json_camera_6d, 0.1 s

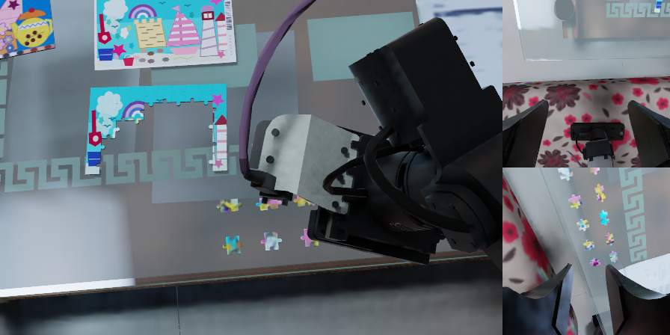R 111 38 603, -33 12 94, 19 -96 19, 36. L -362 44 431, 0 -19 98, 100 -7 -2, 87. Camera 704, -3 -32 -95
{"right": {"position": [0.111, 0.038, 0.603], "rotation": [-0.926, -0.239, -0.292, 0.188, -0.963, 0.194], "gripper": 0.036}, "left": {"position": [-0.362, 0.044, 0.431], "rotation": [-0.072, -0.979, -0.190, 0.997, -0.070, -0.018], "gripper": 0.087}}

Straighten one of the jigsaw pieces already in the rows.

{"right": {"position": [0.186, 0.052, 0.571], "rotation": [-0.844, -0.490, -0.219, 0.447, -0.868, 0.217], "gripper": 0.045}, "left": {"position": [-0.362, 0.044, 0.431], "rotation": [-0.072, -0.979, -0.190, 0.997, -0.069, -0.018], "gripper": 0.087}}
